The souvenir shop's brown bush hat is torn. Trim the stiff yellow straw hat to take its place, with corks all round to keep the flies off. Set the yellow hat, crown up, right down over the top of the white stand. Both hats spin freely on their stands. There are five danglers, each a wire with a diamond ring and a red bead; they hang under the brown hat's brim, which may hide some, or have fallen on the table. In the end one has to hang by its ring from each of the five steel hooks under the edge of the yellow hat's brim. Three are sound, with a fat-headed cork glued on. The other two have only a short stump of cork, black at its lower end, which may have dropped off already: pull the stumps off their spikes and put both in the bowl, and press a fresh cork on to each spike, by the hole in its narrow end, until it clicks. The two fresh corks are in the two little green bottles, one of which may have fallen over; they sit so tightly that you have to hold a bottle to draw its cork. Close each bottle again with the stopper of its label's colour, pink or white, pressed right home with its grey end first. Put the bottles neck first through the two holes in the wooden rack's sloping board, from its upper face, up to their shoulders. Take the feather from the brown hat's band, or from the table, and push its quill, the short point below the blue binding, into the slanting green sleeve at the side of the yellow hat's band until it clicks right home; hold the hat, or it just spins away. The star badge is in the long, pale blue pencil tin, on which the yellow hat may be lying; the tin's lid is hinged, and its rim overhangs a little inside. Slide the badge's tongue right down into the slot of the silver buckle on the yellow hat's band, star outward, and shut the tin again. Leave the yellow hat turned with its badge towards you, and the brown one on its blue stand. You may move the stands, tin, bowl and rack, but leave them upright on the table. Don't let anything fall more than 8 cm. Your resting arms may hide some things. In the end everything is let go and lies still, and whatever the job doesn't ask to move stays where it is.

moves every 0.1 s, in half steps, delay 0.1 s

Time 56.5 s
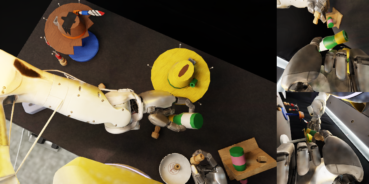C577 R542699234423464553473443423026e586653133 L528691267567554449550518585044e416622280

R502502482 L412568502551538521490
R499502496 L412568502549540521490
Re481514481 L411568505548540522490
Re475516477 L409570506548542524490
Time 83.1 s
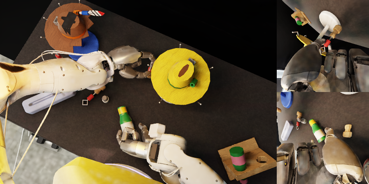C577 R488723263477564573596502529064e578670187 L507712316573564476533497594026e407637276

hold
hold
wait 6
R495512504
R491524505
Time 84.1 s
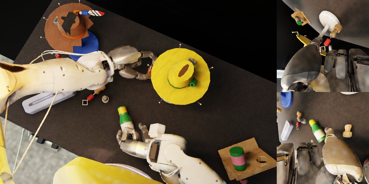C577 R488724263477564573596501529064e578671187 L507712316573564476533497594038e407637276

R489528506
R488530508
R490528508
R491524505
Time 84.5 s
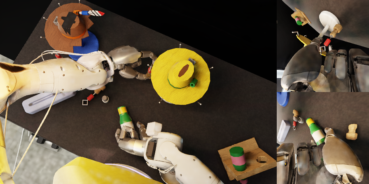C577 R486729265477564573596501529064e575672188 L507712316573564476533497594038e407637276

R494512502501498502460
R498502501501498502460
R500500500502500499460
R500500500502502499460
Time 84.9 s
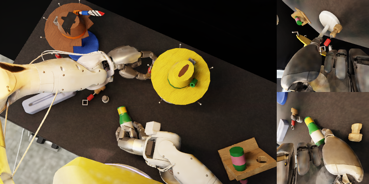C577 R485732265476564573595502530046e574673189 L507712316573564476533497594038e407637276

R500500500500500500460
hold
hold
hold
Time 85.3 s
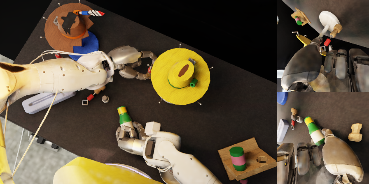C577 R485732265476563573595502530046e574673189 L507712316573564476533497594038e407637276

hold
L483496506
L466492512
R505482496 L441490505496494499500
R510464492 L423490497493486498500
R518452504509500495490 L404492471485470494500
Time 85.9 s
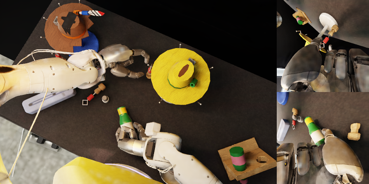C577 R486729264476564573595501530046e575673189 L498710316575563477530498595038e400635273

R520448514518498490490 L393492447478458493500
R517454545537490477490 L387494441476456491500
R518464572554486465490 L389494441478456491500
R509460575560484465490 L386496450478452493500
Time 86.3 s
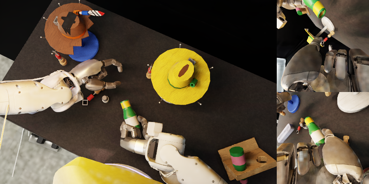C577 R490720271480549585593481533046e578669190 L476709305583555492502513599038e381630260

R502454573560480465490e497476541 L383498461477450493500
R495446565558478466490e498472543 L382502481477448495500
R489438561560478465490 L379504497479446494500
R479438549558474466490 L391506508482452496500
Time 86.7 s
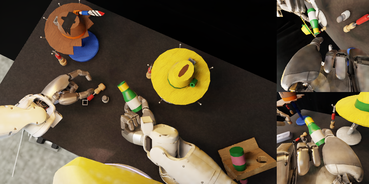C577 R490711285475513596577443528046e577664198 L451708298585551515466530589038e368625244

R474436541558472466490 L405506511484456497500
R469438532556472466490 L431504509489468499500
R463440523555470464490 L456502507492480501500
R458442514555468464490 L480502505496490499500
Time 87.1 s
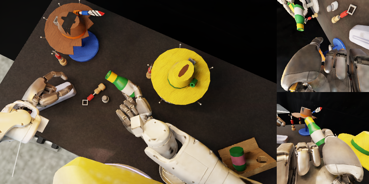C577 R485699294454481587553416510046e575658206 L433709300578552533443539572038e364621235

R454446507553468463490 L496500501
R453456499550468462490
R453464493550466462490
R453472486550466460490
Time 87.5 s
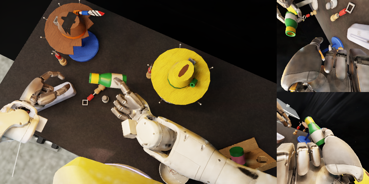C577 R476689295427468561527405483045e573649214 L432710300578553535441540570038e363621234

R454480484549466458490
R458488483548466456490
R462496481548466454490
R468504481546468455490e477458525
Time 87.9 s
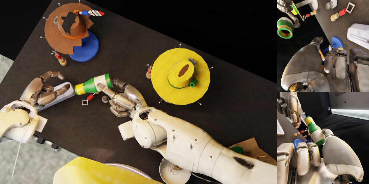C577 R468686292406480528505412452045e568638221 L432709300578553535441540570038e363621234

R473512482545468453490e475460521
R480520484545470451490
R487522487545470451490
R494526494545470451490
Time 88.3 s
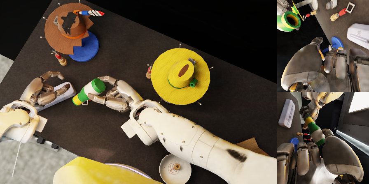C577 R463689289401511502492435424045e562628227 L432709300578553535441540570038e363621234

R499530498545472451490
R506530504547474450490e470466512
R512528511546476449490e473470509
R518526517545478451490
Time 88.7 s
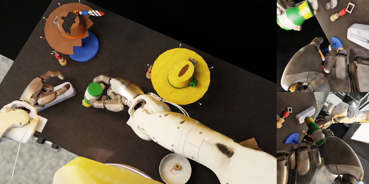C577 R464695290413549492492469405045e554618230 L432709300578553535441540570038e363621234

R520524521545476451490
R514532516532484464490
R508540512520490478490e497528505
R504542505509496490490e518552502
